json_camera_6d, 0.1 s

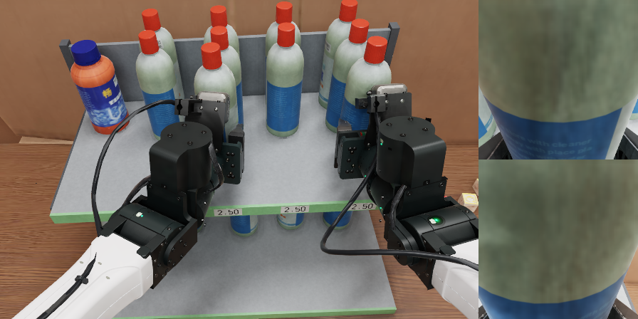R 186 -52 632, -4 -57 82, 100 -7 0, 57. L -31 -46 642, 20 -57 80, 98 11 -16, 57. Camera 793, -5 -67 -74
{"right": {"position": [0.186, -0.052, 0.632], "rotation": [-0.060, -0.816, -0.576, 0.997, -0.074, 0.000], "gripper": 0.057}, "left": {"position": [-0.031, -0.046, 0.642], "rotation": [-0.002, -0.815, -0.579, 0.980, 0.113, -0.162], "gripper": 0.057}}

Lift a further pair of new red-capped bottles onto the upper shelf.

{"right": {"position": [0.188, -0.073, 0.634], "rotation": [-0.047, -0.769, -0.637, 0.998, -0.066, 0.006], "gripper": 0.017}, "left": {"position": [-0.030, -0.066, 0.641], "rotation": [-0.030, -0.767, -0.640, 0.978, 0.111, -0.179], "gripper": 0.017}}
